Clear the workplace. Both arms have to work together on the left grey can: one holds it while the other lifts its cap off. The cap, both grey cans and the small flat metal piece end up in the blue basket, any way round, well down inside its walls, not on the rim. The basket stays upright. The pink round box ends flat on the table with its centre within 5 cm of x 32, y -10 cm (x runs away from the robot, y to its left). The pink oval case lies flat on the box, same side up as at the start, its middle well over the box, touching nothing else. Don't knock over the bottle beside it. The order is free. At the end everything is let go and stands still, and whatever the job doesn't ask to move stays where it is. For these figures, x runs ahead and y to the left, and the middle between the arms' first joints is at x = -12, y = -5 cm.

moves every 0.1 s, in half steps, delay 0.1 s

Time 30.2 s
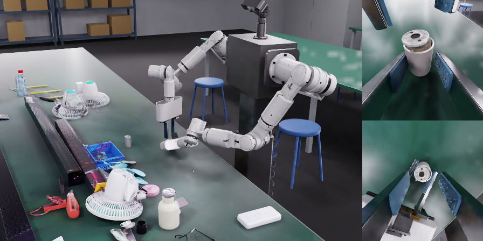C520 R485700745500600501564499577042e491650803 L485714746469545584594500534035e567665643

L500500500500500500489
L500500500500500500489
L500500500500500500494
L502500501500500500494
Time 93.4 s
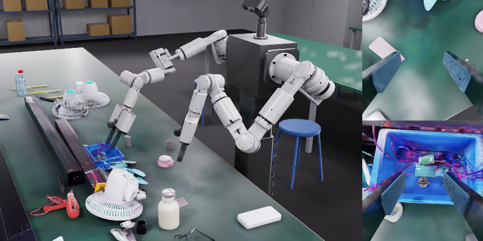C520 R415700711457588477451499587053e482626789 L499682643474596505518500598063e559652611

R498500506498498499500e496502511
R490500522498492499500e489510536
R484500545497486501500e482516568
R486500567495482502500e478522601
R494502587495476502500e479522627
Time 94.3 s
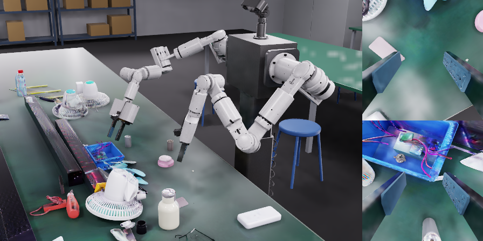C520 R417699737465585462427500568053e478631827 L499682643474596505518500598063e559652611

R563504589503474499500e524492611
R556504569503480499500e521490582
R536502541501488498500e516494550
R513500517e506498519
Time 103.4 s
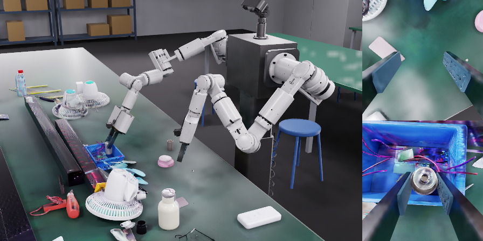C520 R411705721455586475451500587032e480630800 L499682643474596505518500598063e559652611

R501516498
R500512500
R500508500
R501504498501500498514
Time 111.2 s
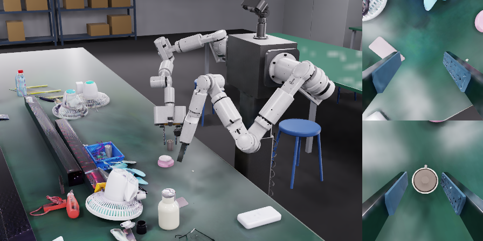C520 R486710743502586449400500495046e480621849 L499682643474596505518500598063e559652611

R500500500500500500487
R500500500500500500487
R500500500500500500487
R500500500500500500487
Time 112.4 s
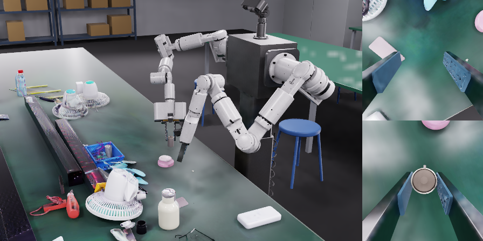C520 R486705743502586449400500495031e479617850 L499682643474596505518500598063e559652611

R500476500e494472498
R498470499e492468499
R498470499
R499472497
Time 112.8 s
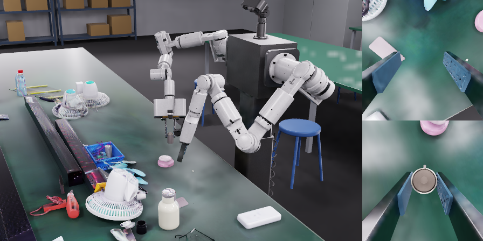C520 R486700743502586449400500495031e479614850 L499682643474596505518500598063e559652611

R500472500
R500484500
R498496499
hold
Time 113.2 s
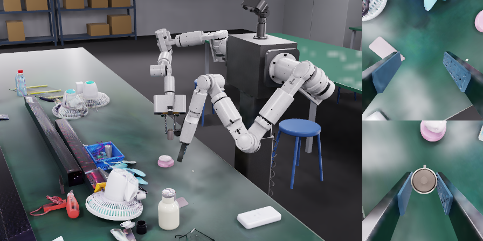C520 R486696743502586449400500495031e478611850 L499682643474596505518500598063e559652611

hold
R493500495e499500497
R473502486500508500490e495502485
R446504472501516503490e490502469
R424504457502520505490e486504452
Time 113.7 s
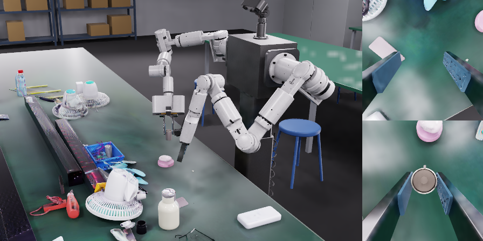C520 R481697741499587450400500501031e477612846 L499682643474596505518500598063e559652611

R405504446502526505490e482504438
R391502437503534503490e482504425
R385496430501538504490e484504415
R386492428499540504490e488502410
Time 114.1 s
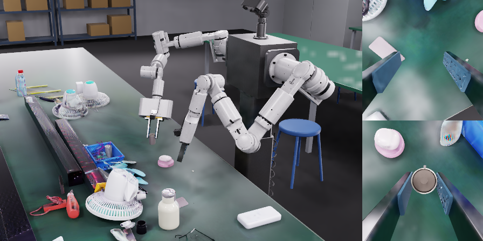C520 R458697728484587453403496526031e474612832 L499682643474596505518500598063e559652611

R387490429499542502490e493500404
R396486430499544502490e499500397
R405484433497546501490e505498398
R419484441496544501490e510496402
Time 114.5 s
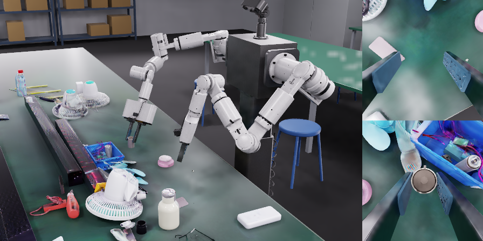C520 R437695716470586460415496553031e473612815 L499682643474596505518500598063e559652611

R436486449496542499490e516494408
R449488458498540499490e521494412
R462490465498536499490e522494421
R474492473497530497490e522492434
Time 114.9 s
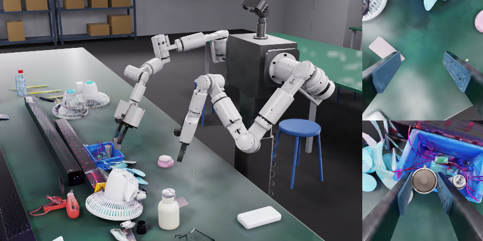C520 R422692706458586470439498579031e477611795 L499682643474596505518500598063e559652611

R483494481497524497490e519494447
R490496488498518499490e516496461
R496498492500510500490e511498474
Re507500488
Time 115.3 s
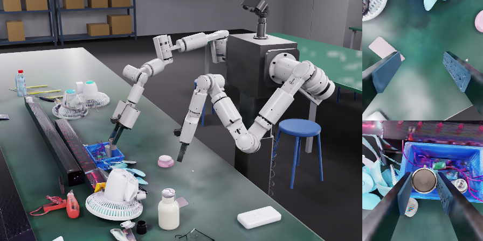C520 R420691703456586475450500586031e480610786 L499682643474596505518500598063e559652611

hold
hold
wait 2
R501512498
R501524498
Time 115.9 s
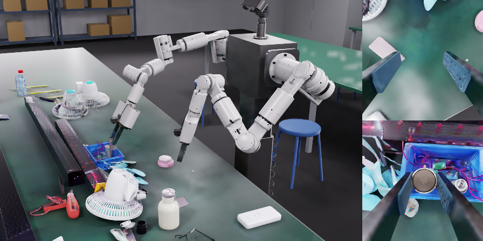C520 R420691703455586475451499587031e481610785 L499682643474596505518500598063e559652611

R503528497
R503524499
R503524499
R502528501
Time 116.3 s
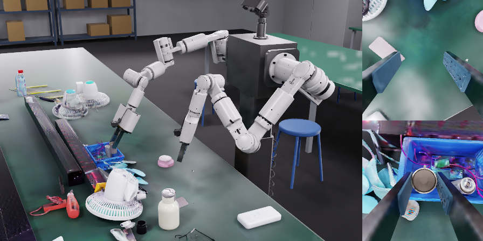C520 R420697702455586475451500587031e482613784 L499682643474596505518500598063e559652611

R500530500
R500524500
R501522498
R501526498
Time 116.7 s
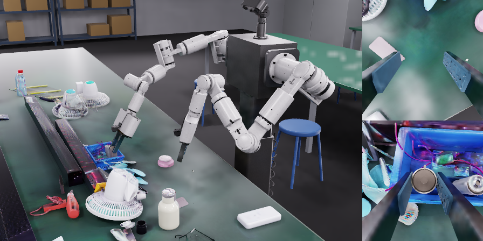C520 R420702702455586475451500587031e483616783 L499682643474596505518500598063e559652611

R502530501
R502524501
R500518500
R500516500
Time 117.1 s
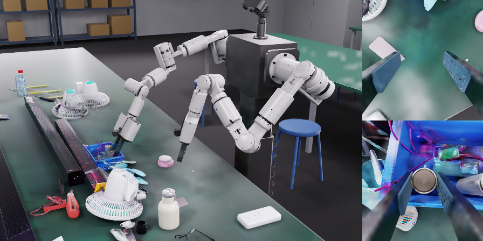C520 R420707702455586475451500587031e484619782 L499682643474596505518500598063e559652611

R500514500
R500510500
R501504498500502500514
R500500500500502500509
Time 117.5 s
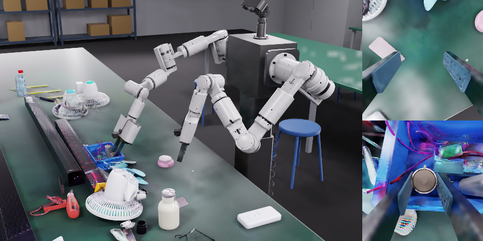C520 R420709702455586475451499587033e485620781 L499682643474596505518500598063e559652611

hold
hold
hold
hold
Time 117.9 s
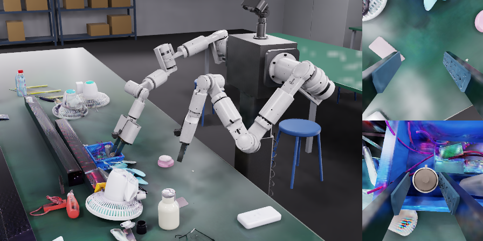C520 R420709702455586475451500587040e485620781 L499682643474596505518500598063e559652611

hold
R501488498
R500476500
R500474500
R499474502
R500472500
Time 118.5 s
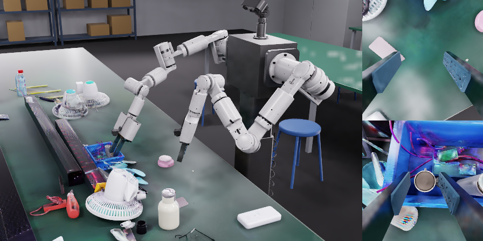C520 R420705702455586476451499587040e484618782 L499682643474596505518500598063e559652611

R498470499
R500472500
R499482502
R500494500
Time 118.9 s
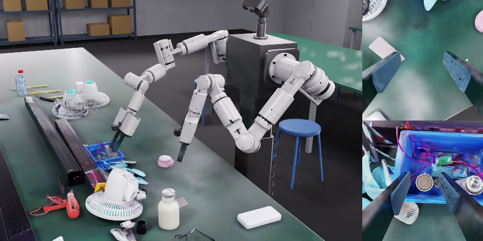C520 R420700702455586476451499587040e483615783 L499682643474596505518500598063e559652611

hold
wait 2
R497496509e495496509
R488484532501502498500e483490530
R481470563502504494500e471480557
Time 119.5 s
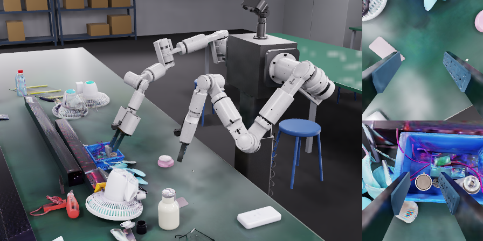C520 R419698705455586476452499587040e480613788 L499682643474596505518500598063e559652611

R479458592503504492500e463470584
R485450618503506491500e462460605
R496448639506506489500e467456620
R512448647507506488500e477454628
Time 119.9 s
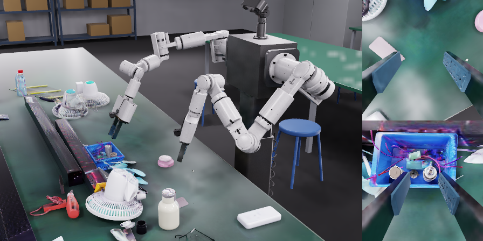C520 R417690724460589479454500589040e475607804 L499682643474596505518500598063e559652611

R526452650507506486500e490454626
R540458642509504486500e501458620
R545466623509502488500e507466603
R540476593505502491500e511476581
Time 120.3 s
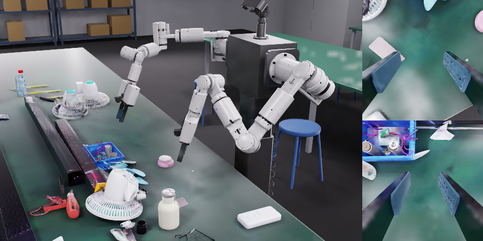C520 R424680754469594486457499590040e472599828 L499682643474596505518500598063e559652611

R526486556502502494500e510486548
R509496522e504494518
R502500505
hold
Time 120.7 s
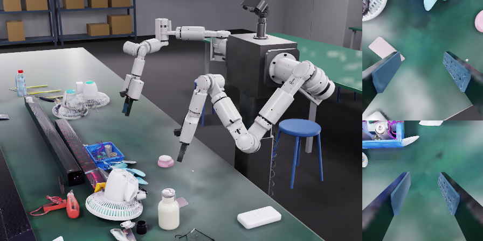C520 R428678764472595488458499591040e474596838 L499682643474596505518500598063e559652611

hold
hold
hold
hold
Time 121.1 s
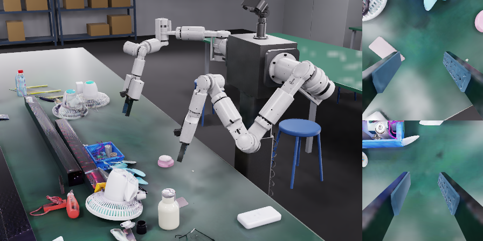C520 R429678764472595488458499591040e474596838 L499682643474596505518500598063e559652611

hold
hold
hold
hold
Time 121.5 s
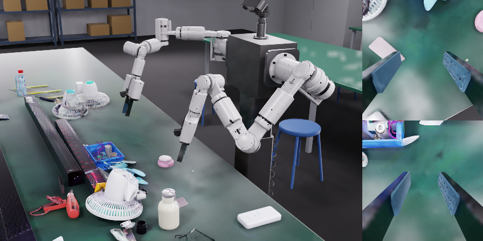C520 R429678764472595488458499591040e474596838 L499682643474596505518500598063e559652611

hold
hold
hold
hold
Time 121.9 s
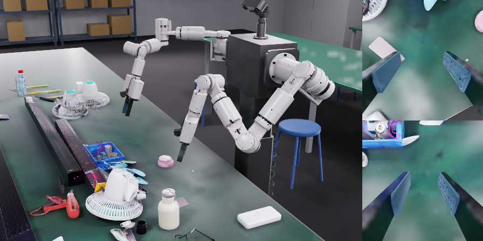C520 R429678764472595488458499591040e474596838 L499682643474596505518500598063e559652611

done
